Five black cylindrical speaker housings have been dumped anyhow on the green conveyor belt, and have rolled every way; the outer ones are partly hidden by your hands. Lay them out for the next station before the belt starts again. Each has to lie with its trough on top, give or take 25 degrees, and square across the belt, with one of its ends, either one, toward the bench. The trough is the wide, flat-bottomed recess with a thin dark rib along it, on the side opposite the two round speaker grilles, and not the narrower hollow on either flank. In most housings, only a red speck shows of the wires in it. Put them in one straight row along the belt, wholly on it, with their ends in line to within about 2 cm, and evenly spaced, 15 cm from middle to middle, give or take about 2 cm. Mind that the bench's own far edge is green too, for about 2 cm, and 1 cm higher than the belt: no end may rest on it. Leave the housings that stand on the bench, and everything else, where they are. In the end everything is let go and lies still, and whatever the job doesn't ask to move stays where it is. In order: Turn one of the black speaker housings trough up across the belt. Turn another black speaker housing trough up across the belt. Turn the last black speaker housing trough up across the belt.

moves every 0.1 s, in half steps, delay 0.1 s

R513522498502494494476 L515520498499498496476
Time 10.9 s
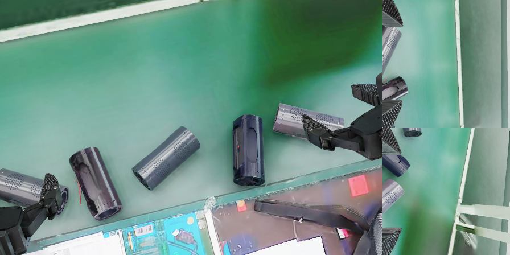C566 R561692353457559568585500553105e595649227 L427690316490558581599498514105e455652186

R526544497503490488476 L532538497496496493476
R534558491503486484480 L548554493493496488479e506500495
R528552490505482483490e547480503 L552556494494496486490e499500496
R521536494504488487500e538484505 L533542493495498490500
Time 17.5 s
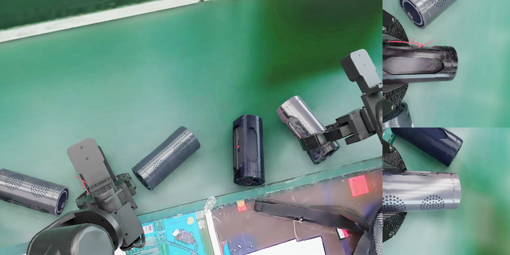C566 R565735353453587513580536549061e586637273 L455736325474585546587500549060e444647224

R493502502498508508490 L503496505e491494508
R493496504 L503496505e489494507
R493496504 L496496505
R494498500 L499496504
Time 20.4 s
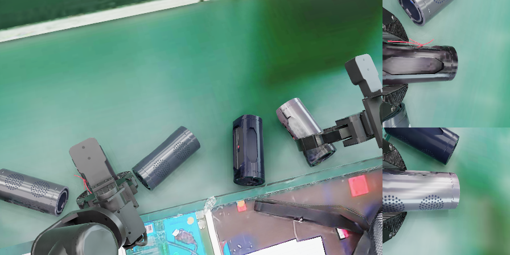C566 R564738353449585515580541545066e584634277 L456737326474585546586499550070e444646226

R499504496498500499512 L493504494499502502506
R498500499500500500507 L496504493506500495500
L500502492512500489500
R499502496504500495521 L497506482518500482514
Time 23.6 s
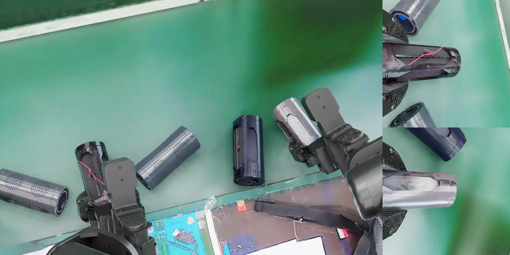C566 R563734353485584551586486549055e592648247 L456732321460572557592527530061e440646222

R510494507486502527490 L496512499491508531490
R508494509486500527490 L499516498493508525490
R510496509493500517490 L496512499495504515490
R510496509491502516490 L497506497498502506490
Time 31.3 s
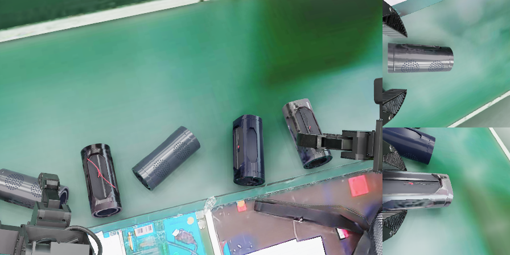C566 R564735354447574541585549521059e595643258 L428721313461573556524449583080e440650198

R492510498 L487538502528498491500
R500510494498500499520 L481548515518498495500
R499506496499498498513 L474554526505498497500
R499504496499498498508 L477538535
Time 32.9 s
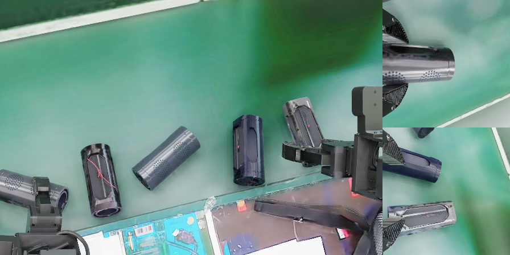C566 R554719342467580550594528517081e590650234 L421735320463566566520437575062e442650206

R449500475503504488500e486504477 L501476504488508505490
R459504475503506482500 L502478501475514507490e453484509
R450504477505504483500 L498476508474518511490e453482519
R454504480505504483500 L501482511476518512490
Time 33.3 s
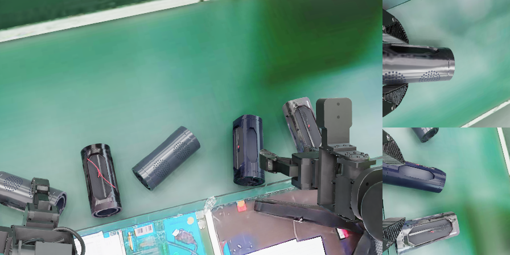C566 R545718338478581555598517514081e584652229 L421732318464573558527449582062e436648206

R464506481505506483500e491502489 L504488507476518512490
R465504483505506483500e500500494 L500488508475518514490
R476510482504504480500 L498488508475518515490
R473508484505504483500 L498490508475518515490
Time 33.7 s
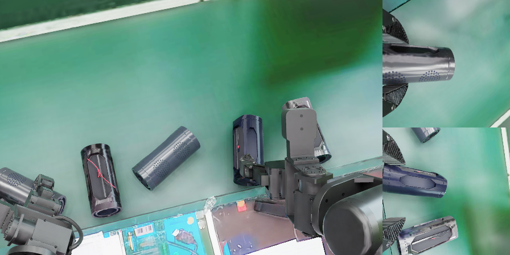C566 R539718336492580559600503509081e580652227 L421731318464581546542470586062e430645212

R473504486505506483500 L496492505475516515490
R473506484505506483500e493500508 L496492505476516518490
R470508487505506483500e501500517 L498492506476518518490
R478510489506504481500 L502494507476518518490
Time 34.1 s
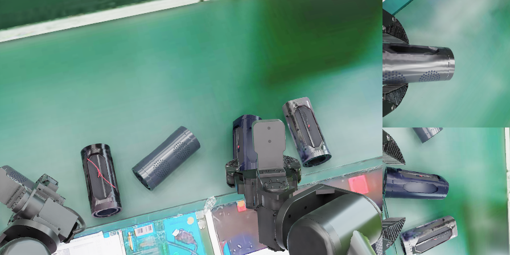C566 R534718334506578563599490503081e575653227 L420731317459585534554493584062e428642219

R474508488506504481500 L502494507478516518490
R476508489505504483500 L503496505478516518490
R482508490501502490500e501500523 L502496507486510511490
R488508492500502494500e514500529 L502498509491508510490
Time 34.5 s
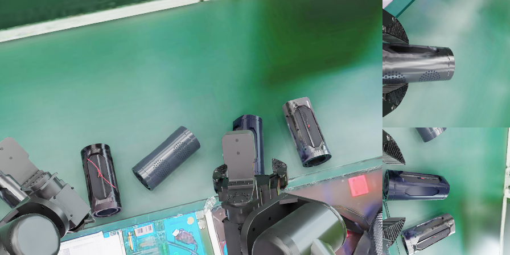C566 R530720332517574565598478499081e571653229 L420731316452584524562514577062e430640227

R494508500503502490500 L501502502486510513490
R487512494503502490500 L506504502485512514490
R492508493 L503504505487512515490
R495504494e524498524 L501510502485510514490
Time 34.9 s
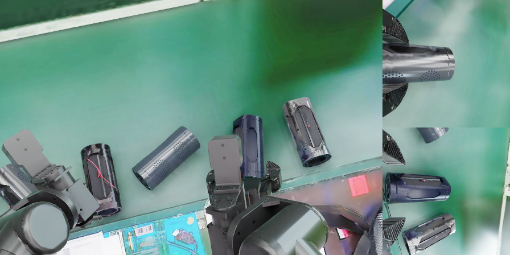C566 R529721332522571566596473497081e572653233 L419732316446582519566527570062e432639232

Re533496531 L503506505491508510490
R505500504 L502500507
L501498504
R501504498 L503498503
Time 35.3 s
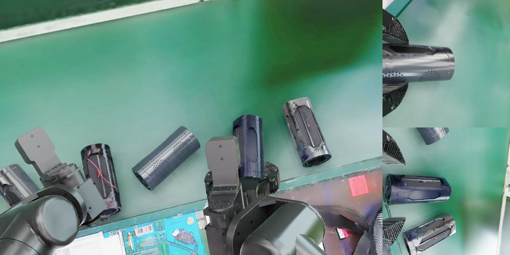C566 R528721332523571566596473497081e575652236 L419734316442580517567535566062e436638236

R501504498 L503498503
R501502498 L505498506
R501502496 L503498503
L503498503
R501502496 L505498504
L503498503
L503498503
L503498503
L503498503
L503498503
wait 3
R499516510500498492500 L502506501
R499532518499498481500 L502512501
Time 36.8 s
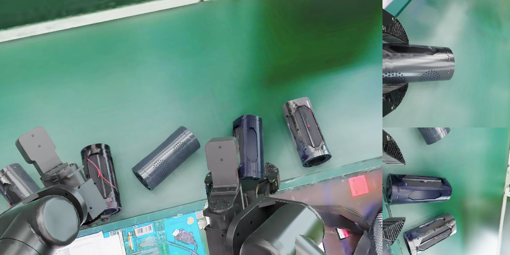C566 R529722332524571566596471497081e574652237 L420733316442580517567534566062e436638236

R501544534499498483500 L500512500500498500506
R505548545500498487500e478488568 L498510501
R511534534501500490500e493488560 L499506504
R513524535502500494500 L500508500500500500509
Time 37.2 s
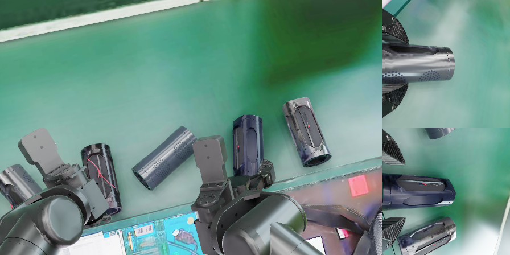C566 R530731337531569566592461498081e569651246 L420735317441579517566535566062e438638237

R511528534 L501512498
R511522526 L501510498501500498520
R506510516e502492528 L502504499501500498520
R500504508500500500461e507492525 L501500498498500499515
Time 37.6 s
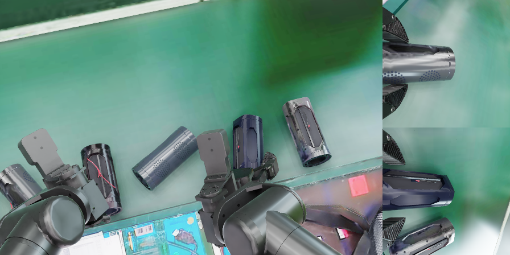C566 R532736342531568566592460498081e568650252 L419736317442579517566534566070e438638238

R503498509502498499461 L501500498498500499506
R499500504500500500469 L499500498504500493522
R499500502500500500483 L497502495508498486521
R499484502499500502483 L494504492513496479516
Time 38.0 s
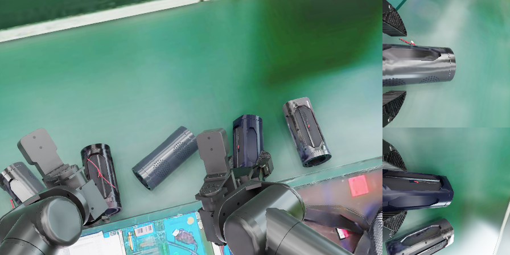C566 R532736343531568566591459498060e570649254 L420736317444581519568531567089e436638236

R499470502501500504483e531496513 L499506496517498472507
R496468505501496517490e560494507 L497506495517498470500
R493472508502490530490 L495504494517498472500
R495480509502492536490 L499502498517498472500
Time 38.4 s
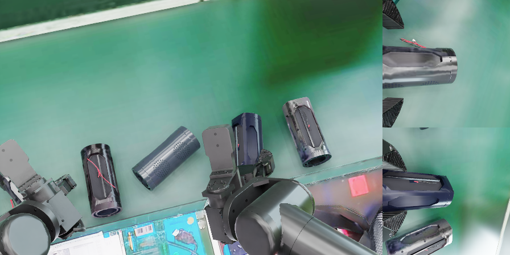C566 R531732343524571566595468501061e577648255 L420737317461587529571509570101e427639227

R500490506502492536490 L499504496517498470500
R501496504500492535490 L499506496517500470500
R503496505498492535490 L495506494517500472500
R502494507498494535490 L497506495517500472500
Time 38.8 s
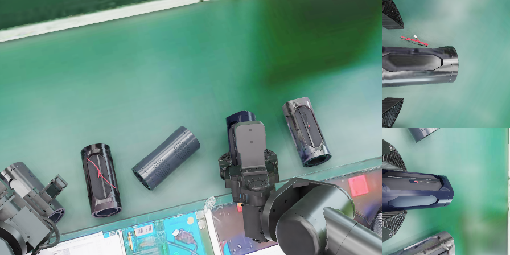C566 R529732343499575566599494509061e590647251 L421737317481589541571484569101e421638219

R502492509498494535490 L497506495517500472500
R502494509497492537490 L496506493513500477480
R503494509497492537490 L492506491509500484480
R505496510496494534490 L495504494504500493460
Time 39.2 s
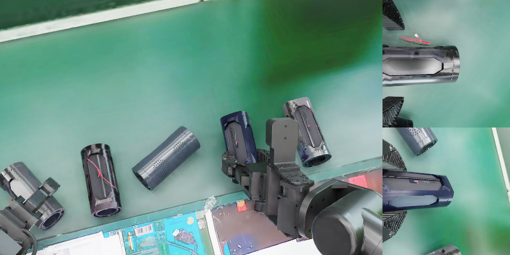C566 R528731343474573563596521516061e599645249 L422738317498586551567463565094e417637214

R505496510494494534490 L493504496501498498460
R503500511494494534490 L496504499500498500464
R507506512494494534490 L493506494498498499479
R505510512495496526490 L492494493498498501482
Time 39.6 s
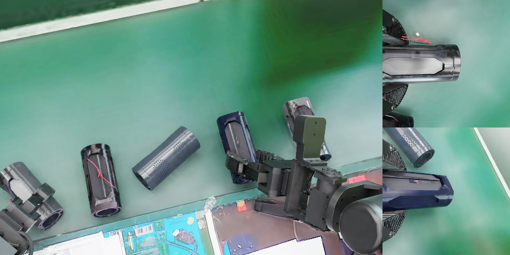C566 R526732342451566557586547520061e602643249 L422737318500585553566460564061e416637213

R508506517497498516490 L492484493497498503482
R500500515500498515490 L495478496498500501482
R497500512499500512490e485506502 L501478504
R499498510500502506490 L496484505490500512490
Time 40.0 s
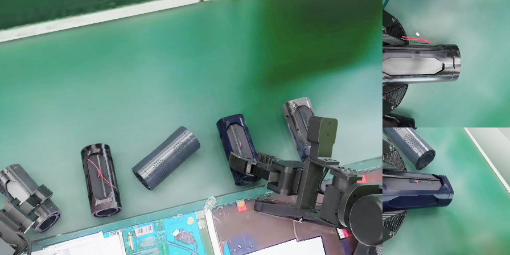C566 R527735343442562553579557521061e601643250 L421735316499586551566463565061e416636212

R499492510 L495486503479498523490
R500494508 L507486511476500524490
R498492508 L509492511476502524490
R497492510 L502496507476502526490
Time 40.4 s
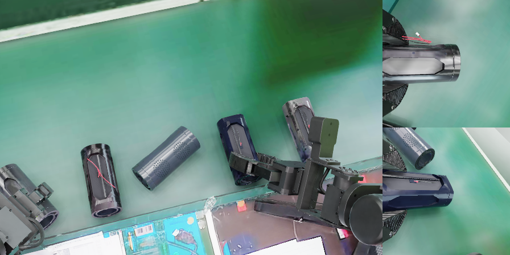C566 R528735343441561553579558520061e600644250 L420734315484592536570485570061e418636218

R497490510 L500496506476500526490
R497490510 L502498507476500524490
R497490510 L500500506476502524490
R497492510 L499506504479500521490
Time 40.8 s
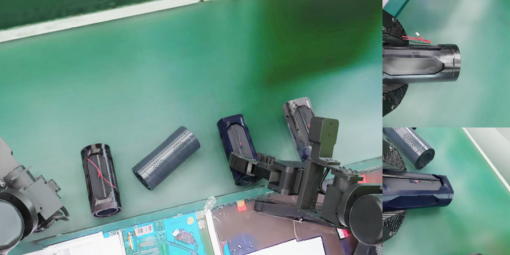C566 R527735343441561553579558520061e600644250 L420734315466592519571512570061e425636230

R497492510 L499510504485500516490
R498492508 L498512501488500513490
R498494506 L498506501494500507490
R498494506
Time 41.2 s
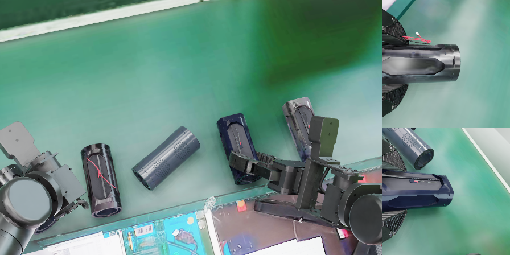C566 R527735343441561553579558520061e600644250 L420736315456589509569527568061e433635239

R498494506
R498494506
R498494506
R499494504
R499496504
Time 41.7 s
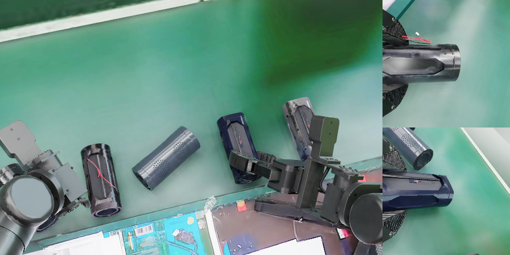C566 R527734344441561553578559520061e600644250 L420736315456589509569527567061e434635240

hold
hold
hold
R500508500498500506506 L499500502509500492490
R501514496497500512500 L499500502515500484490
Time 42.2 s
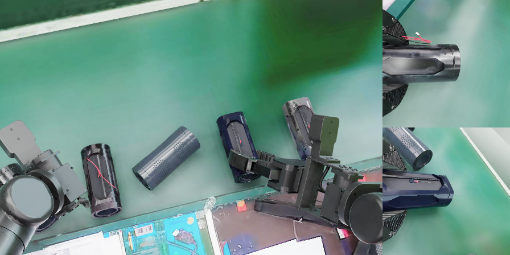C566 R527734344440560553578559521061e600644250 L420736316457590510569526568061e433635238

R503516497496502507514 L497502497519500478490
R504512501 L500504500521500477490
R502506501500500500518 L500510500518500480506
R504508495498500499512 L501514498515500484500
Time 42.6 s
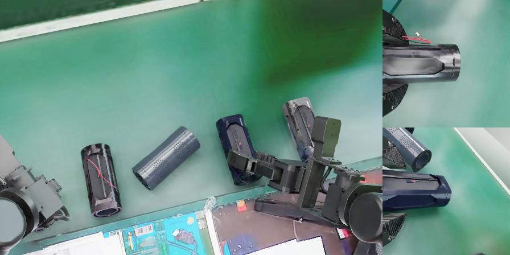C566 R527735344437557553575563520072e598644251 L420736316470593523572506569061e425636230

R504508493499500498507 L501512498509500492514
R504508493 L501510498
R513500485 L501508496500500500518
R521492477 L505504497500500500512
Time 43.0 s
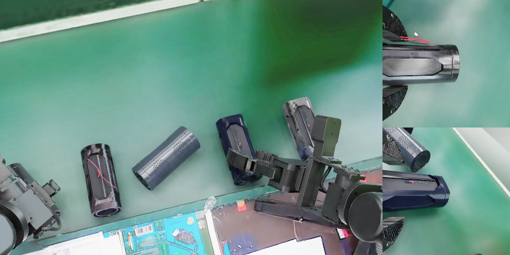C566 R527735345438557554575563520081e599644251 L419738317475593528572498569072e423636227

R527484472504492495500 L503502497500500500507
R528480469509486490500 L505500497
R520468468515480486500 L503500497504500493521
R510460465518474482500 L499500496510500486521
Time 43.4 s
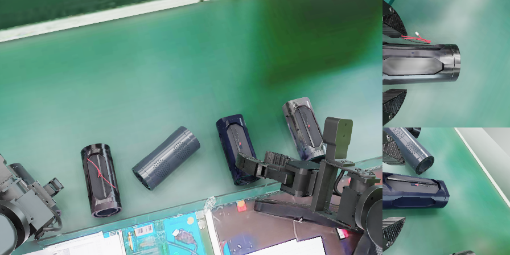C566 R531729341437557553576559528081e606641248 L420738317476593529572497569082e423637226

R483460472520472481500 L493500494518498480516
R462468480520472481500 L499500498524498474507
R448476487520470483500 L499502496525498472500
R453482497522470482500 L497502495524498474500
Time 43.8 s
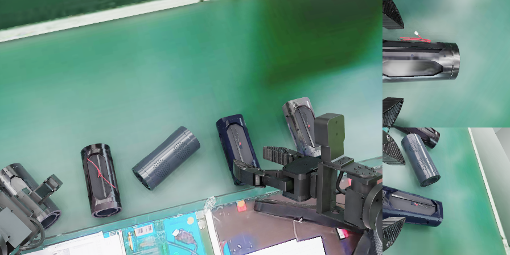C566 R527721337434557549575542551081e612637249 L420737318491590543570475567101e418636218

R461490499522472482500 L498502493524498474500
R466496496520472481500 L498504493525498472500
R472498496520472481500 L492506491519496478480
R475498499520472481500 L490506491512496487480e506508481
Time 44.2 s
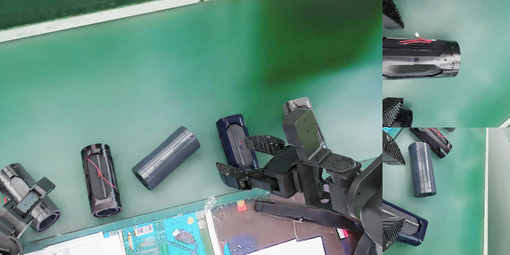C566 R519718338432558545566522571081e611636254 L421737318508580559562449560100e415636212

R480502498520474481500e491500516 L497504495506498493460
R480502498520474481500e492500514 L499506496501498496460
R478502496520472483500 L502504499501500498465
R480500498522472483500 L502504499500500500480
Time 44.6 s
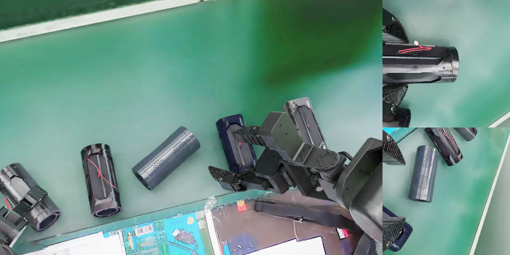C566 R514717338432561541552501585081e610635258 L420737318511577563559444558062e416637209

R486504498522474482500 L501486496497500503482
R488506497520474481500 L499468496494502505482
R488504497520472481500 L500468500490510512482
R492504500520472481500 L497478503483514522490
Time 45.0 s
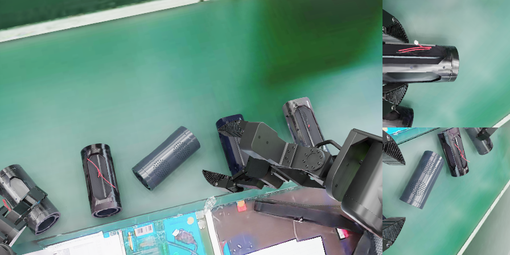C566 R510717338431563537533481593081e608634262 L420735316509580559562449560061e414636209

R492506500520474481500 L503486505480516525490
R492506500522474482500 L502490507481516523490
R490506499522472482500 L504494507482518526490
R492508500520474481500 L505494506482518526490
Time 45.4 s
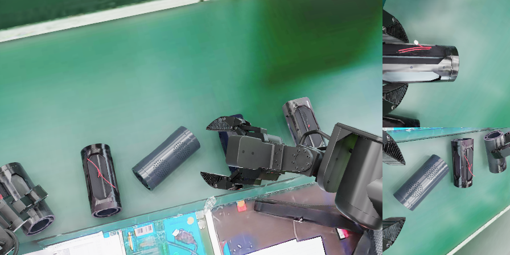C566 R507716339433566534510463592081e607632267 L419733315499589546576471558061e413633214

R492506500520474481500 L503496503482516526490
R490506499522472482500 L501496504483516528490
R490506499522472482500 L503498505485516529490
R490506499520474481500 L505498506485516529490
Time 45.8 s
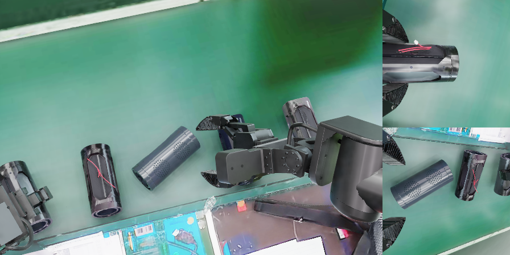C566 R505717339435569532486448584081e605630271 L418733315484593534586496551061e415632222

R488506499522474482500 L503498503485516529490
R488506499522472482500 L503496503485518529490
R488510497520472481500 L501498502487518530490
R489508501522474483500 L501500504488516532490e537510530
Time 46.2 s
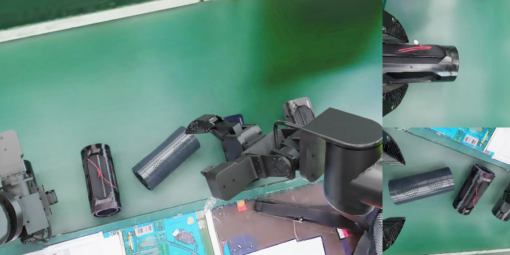C566 R502717340438573531462439570081e603628275 L418733315468591526590521539061e420632230

R490512499517478486500 L502504501488516532490e541512529
R494516498512482487500 L506508500489516530490
R498512499507492492500 L500510500490514528490
R501508498e498508493 L502512501493512523490
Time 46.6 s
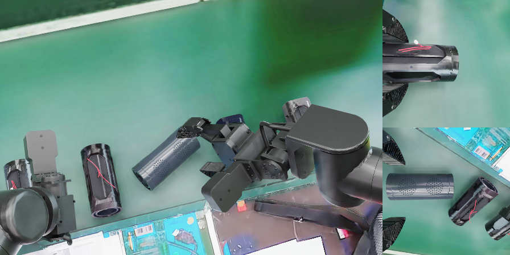C566 R500718340441575530447436556081e600628278 L417734315450583524586544526061e427634235

R503506497 L501508502496506513490
R501504496
R502504499
R503504497
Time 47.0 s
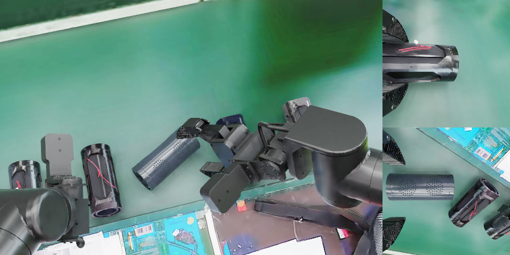C566 R500719340441575530447436555081e600628277 L417735315445580524583551521061e431634238

R503504497
R502504499
R502504499
R504504499
R502504499
R502504501
R502504499
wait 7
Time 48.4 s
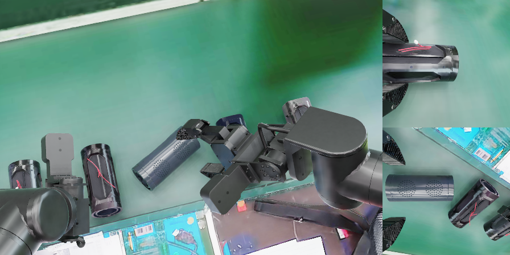C566 R500719339441575530447436555081e599629277 L417735315444580524583552521061e432634239

R495522511496496501500 L498508499500500506506
R486544521490494499500 L498516501499500512500
R477554529488496499500 L502516499498500508514
R467556528492496500500 L502510501
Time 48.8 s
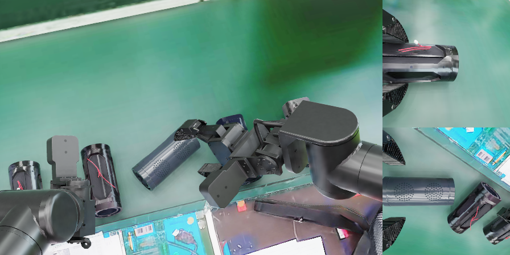C566 R498725341440576525445439557081e592630279 L417737315440577524580556521062e435635240

R475544522494498498500 L499508498499500498496
R480538517 L501504496499500498512
R476536518 L499500498500500500512
R479528508 L499500498500500500512
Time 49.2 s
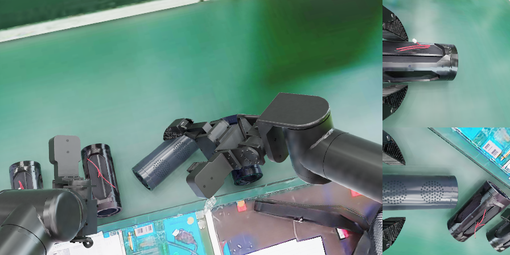C566 R492734345440577521444441558081e576631282 L417737316440577524580556521072e436635241

R489516507 L499502496498500499505
R498508506501500498461 L514482489499500496500
R499502504501500498461 L527462485502500494500
R502502501500500500469 L536450485503500488500
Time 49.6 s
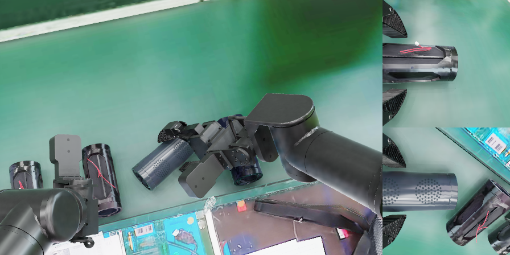C566 R490737346440577521444441558067e566631283 L419734315441577524580556521080e434635239

R502504499500500500484 L539446482505500485500
R502504499501500498484 L525458486505500489500
R502488499499502498484 L519464485504502487500
R503472497 L520458481505502483500
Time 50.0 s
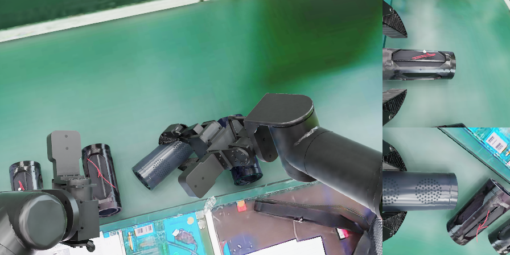C566 R490737346441578521444441558059e568632283 L425724312447581526585548523080e425635232

R503468497493516496490 L510456486507500483500
R499468498490528493490 L512466487506502481500
R489478486487530496490 L508472486506502481500
R492488485487532496490 L504474487507500483500
